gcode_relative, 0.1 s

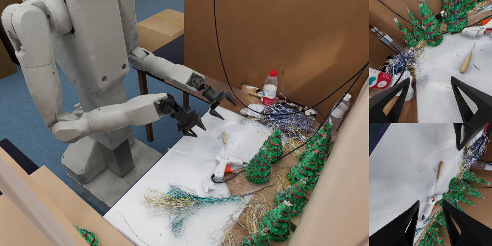R 545 76 90, 57 36 -74, 53 53 66, 49. L 581 284 76, 92 -6 -39, -25 -85 -46, 89. Base. Camera 959 -625 930, -42 59 -70, 82 58 0

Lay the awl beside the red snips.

T1 G91 G1 X3.4 Y5.2 Z-19.0 A-5.6 B3.9 C-1.5 S42.7
T2 G91 G1 X-23.2 Y37.4 Z-8.3 A-8.3 B-0.2 C5.7 S90.0
M100 (base) 0.0 0.0 -0.1
